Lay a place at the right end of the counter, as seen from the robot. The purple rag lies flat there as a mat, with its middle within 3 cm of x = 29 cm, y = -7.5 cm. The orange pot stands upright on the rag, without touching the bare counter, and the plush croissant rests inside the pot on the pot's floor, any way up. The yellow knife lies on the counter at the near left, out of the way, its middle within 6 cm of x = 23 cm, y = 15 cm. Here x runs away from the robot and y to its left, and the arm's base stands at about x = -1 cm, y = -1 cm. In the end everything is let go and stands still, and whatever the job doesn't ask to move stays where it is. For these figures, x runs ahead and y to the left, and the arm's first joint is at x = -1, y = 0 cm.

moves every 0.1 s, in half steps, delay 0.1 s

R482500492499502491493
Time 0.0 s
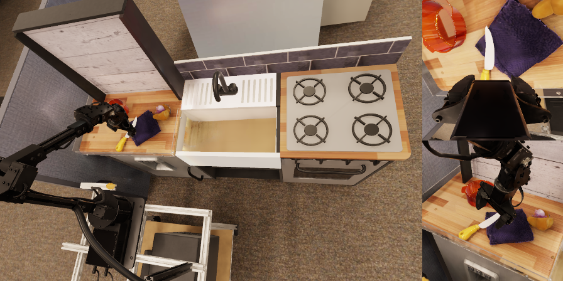C565 R379658325466594506412466535051

R466496488501504478493
R450500485501504472500
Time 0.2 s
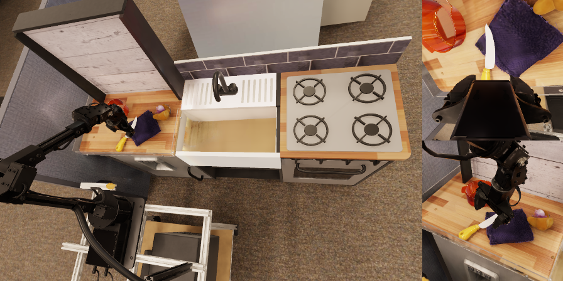C565 R376658323472596505412472539045

R449504487500502474500
R456506490501500478500
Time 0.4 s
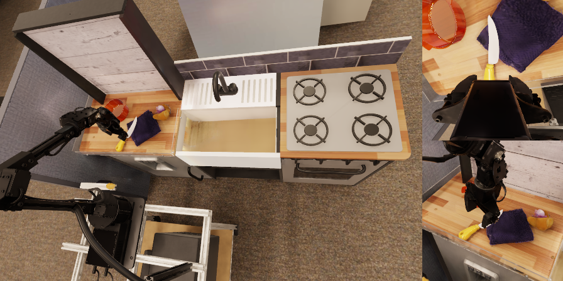C565 R372658321479598504411479541045

R474514495501500483500
R485518500500500485500
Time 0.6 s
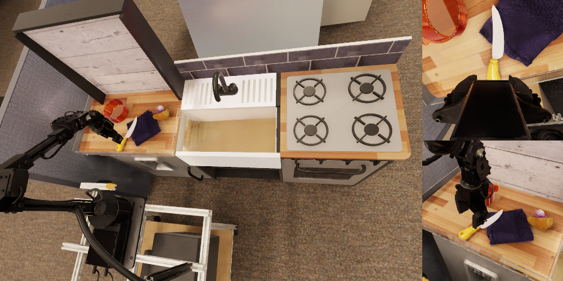C565 R368660320486599504411486543045

R493520501499500487500
R494520499498500490500
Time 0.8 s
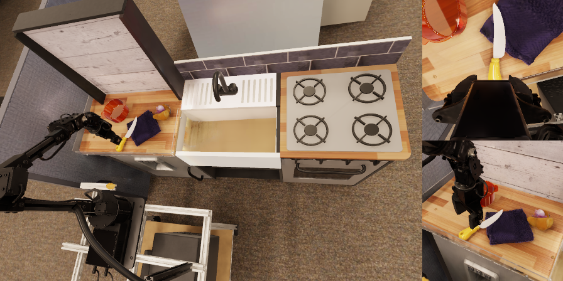C565 R367661320491600504411490544045

R496520498497500492500
R496518500499500493500
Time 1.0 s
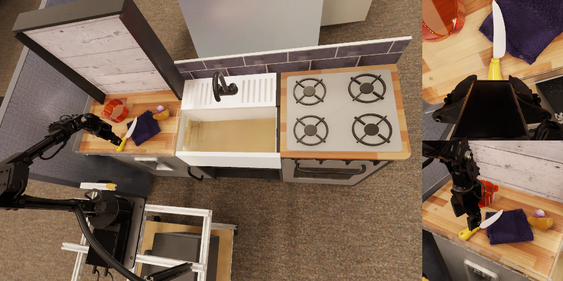C565 R367662320494600503411493545045

R496516500499500493500
R496516500497500492500
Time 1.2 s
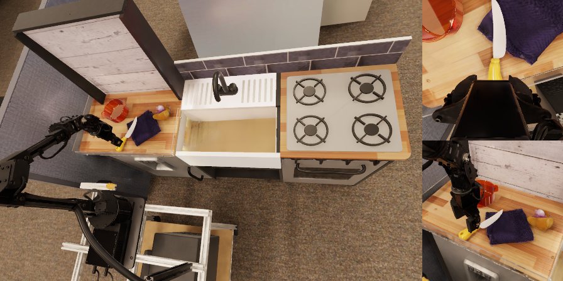C565 R366664319496600502411495546045

R497514503499500493500
R498508504
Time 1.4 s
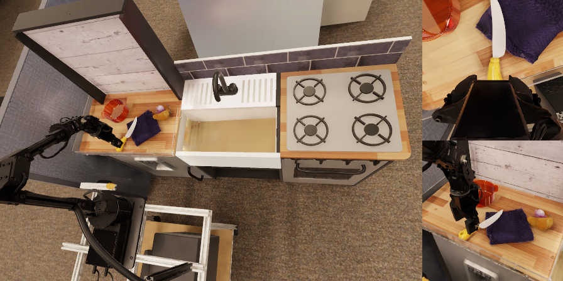C565 R366666319499600501412499547045

R500502504
R500502504
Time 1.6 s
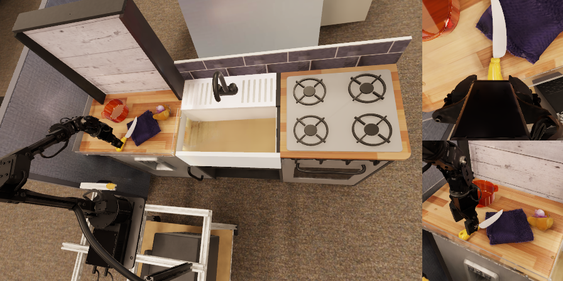C565 R366666319499600501412499547045

R500502504
R500502504
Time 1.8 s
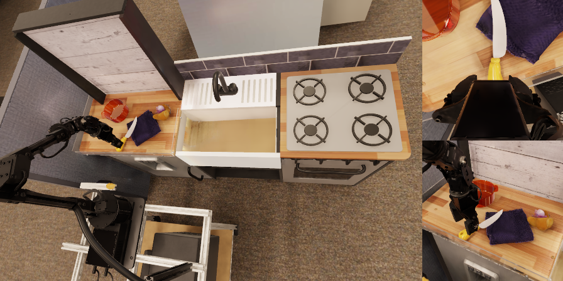C565 R366666319499600501411499546045

hold
hold
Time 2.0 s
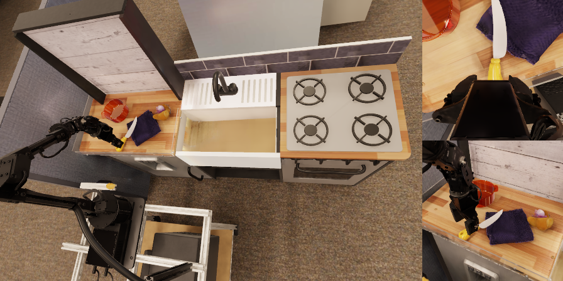C565 R366666319500600501411499546045

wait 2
R506512502
R510528502500504500500
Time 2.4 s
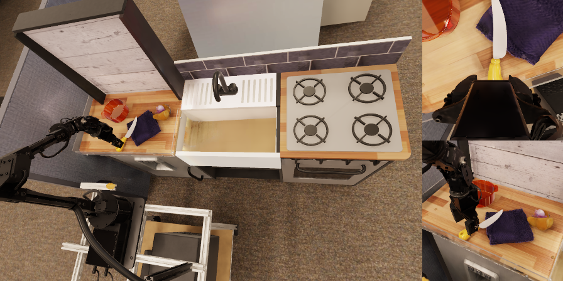C565 R366666320500600502411499546045

R512534498
R509534495
